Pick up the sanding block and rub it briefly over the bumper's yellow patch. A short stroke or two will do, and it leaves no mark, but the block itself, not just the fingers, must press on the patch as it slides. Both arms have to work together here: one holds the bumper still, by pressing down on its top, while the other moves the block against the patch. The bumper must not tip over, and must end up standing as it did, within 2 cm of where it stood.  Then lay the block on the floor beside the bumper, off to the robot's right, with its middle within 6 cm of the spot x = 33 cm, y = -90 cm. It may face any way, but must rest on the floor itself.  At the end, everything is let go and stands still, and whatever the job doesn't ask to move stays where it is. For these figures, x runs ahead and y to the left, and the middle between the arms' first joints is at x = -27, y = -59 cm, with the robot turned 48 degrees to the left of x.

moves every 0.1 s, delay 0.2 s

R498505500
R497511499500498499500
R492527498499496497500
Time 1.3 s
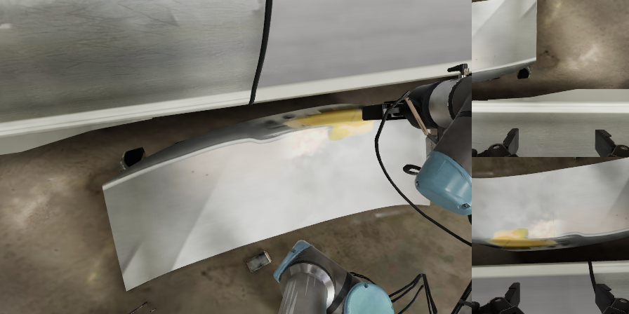C565 R589639342492587548401500483088 L387640304492587549402503480087

R488540497498493496500
R481562495496489493500
R476578492495485490500
R471593488494480487500
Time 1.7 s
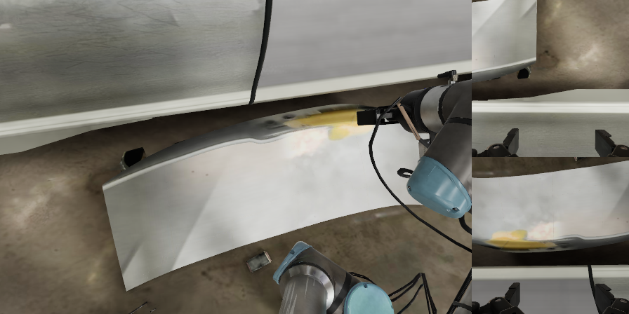C565 R588645342492588547402502480088 L387640304492587549402503480087

R468602484493476485500
R466607480492472483500
R464610476491470481500
R463610472490467480500
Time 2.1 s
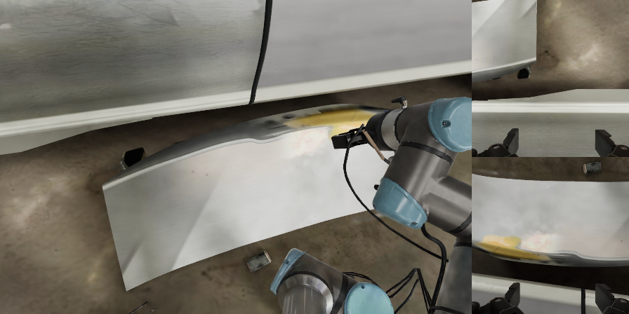C565 R581665340494591541407510465088 L387640304492587549402503480087

R462610469489466479500
R462609465488464478500
R462608462488463477500
R461606459488462476500
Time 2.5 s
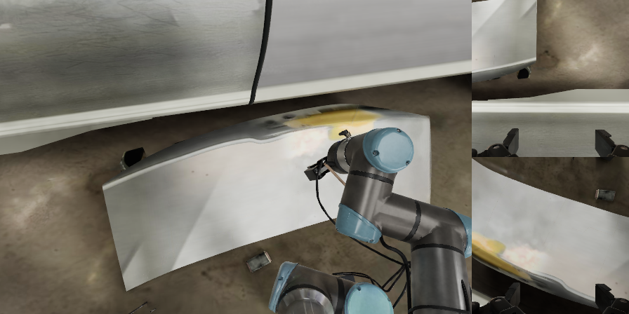C565 R573692334500594533422520441088 L387640304492587549402503480087

R461605456488461476500
R461604454488461476500
R461603452488461475500
R461602450488461476500
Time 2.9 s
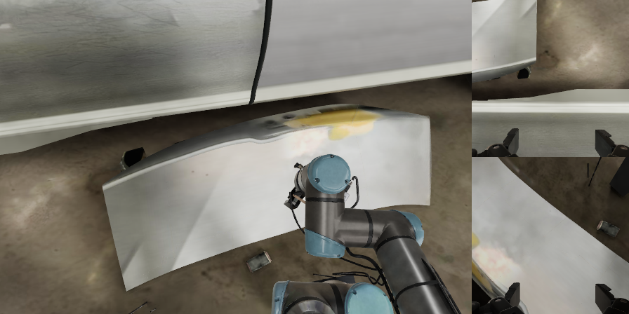C565 R563718325509596525449526418088 L387640304492587549402503480087

R461601449488461476500
R462601448489462476500
R463600447489463477500
R464601447489465478500
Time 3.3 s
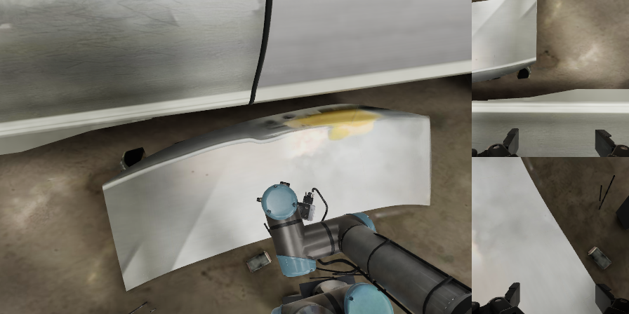C565 R554742313521596520483524404088 L387640304492587549402503480087

R465601447490466479500
R466602449491468481500
R468603449491470482500
R471606450492473484500
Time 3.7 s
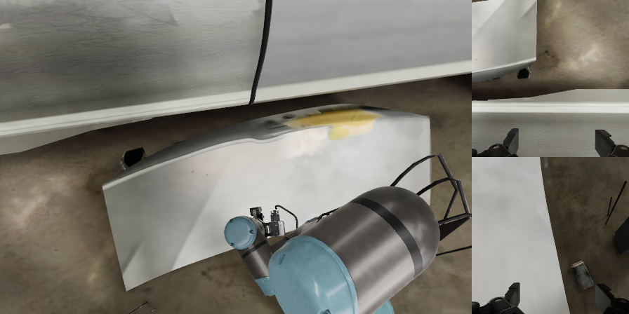C565 R545766301533592519516515402088 L387640304492587549402503480087

R474607451493476485500
R480610455495482489500
R485612459497488492500
R495608468498493495500
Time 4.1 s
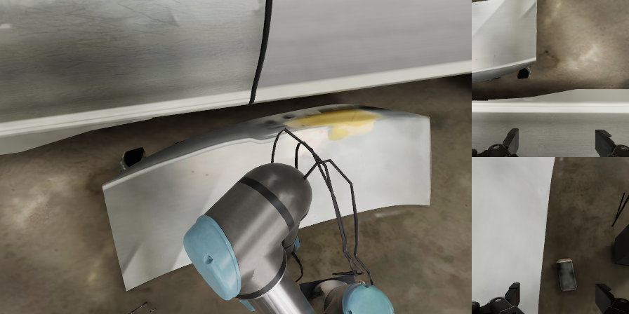C565 R537791289541589522539504408088 L387640304492587549402503480087

R504603476499496497500
R512588487
R517575495
R517556499
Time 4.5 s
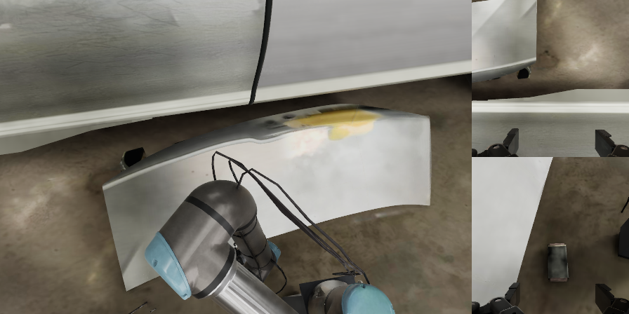C565 R535817281544587523547500412088 L387640304492587549402503480087

R515541502
R511526502
R507515502
R504508501
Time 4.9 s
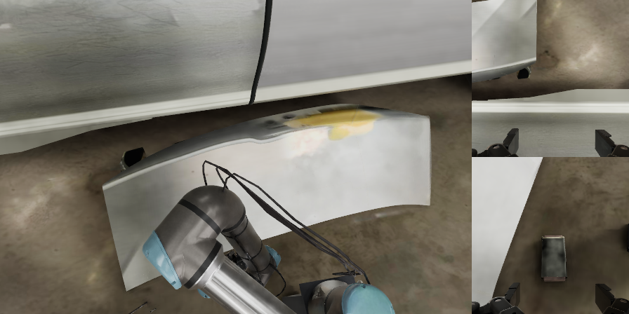C565 R539832281544586523547499412088 L387640304492587549402503480087

R502504501
R501502501
hold
hold
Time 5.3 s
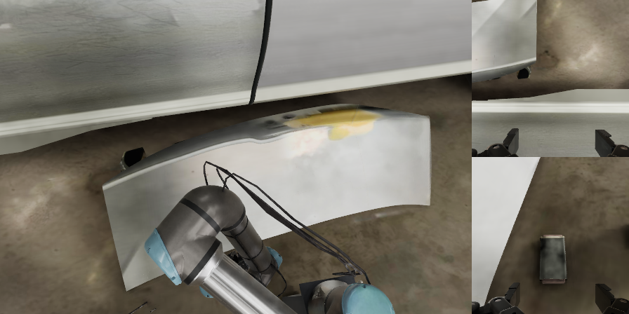C565 R540835281544586523547499412088 L387640304492587549402503480087

hold
hold
hold
R503503502500500500480
R508507505500500500480
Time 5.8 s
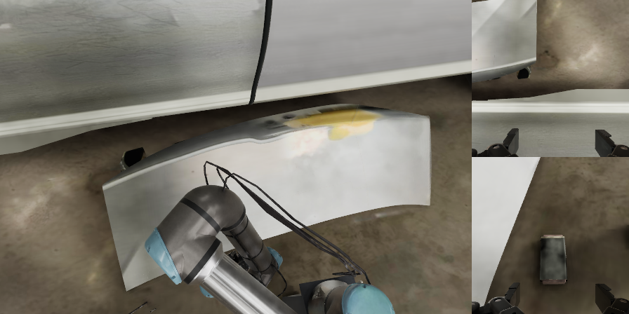C565 R540835281544586523547500412088 L387640304492587549402503480087

R519519512500500500480
R530530518
R536541521500499500495
R539549522
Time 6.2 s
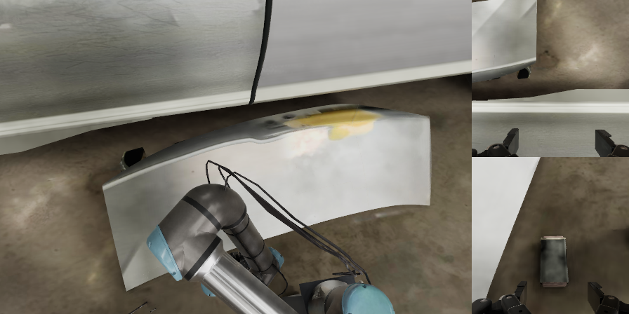C565 R543837283544587523547500412068 L387640304492587549402503480087

R534547519
R529542515
R521533510
R516525507
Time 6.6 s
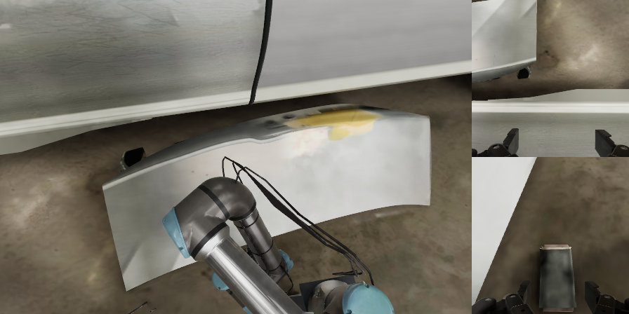C565 R550847288544587524548500412068 L387640304492587549402503480087

R510516504
R506510503
R503505501500500500460
R502503501500500500460
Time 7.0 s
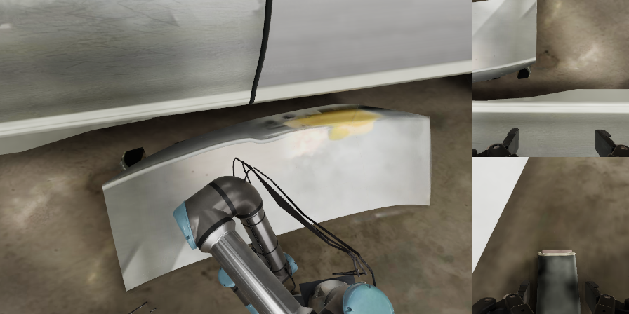C565 R555854290544587524548500412068 L387640304492587549402503480087

R501501500500500500460
hold
R500500500500500500460
R500500500500500500460
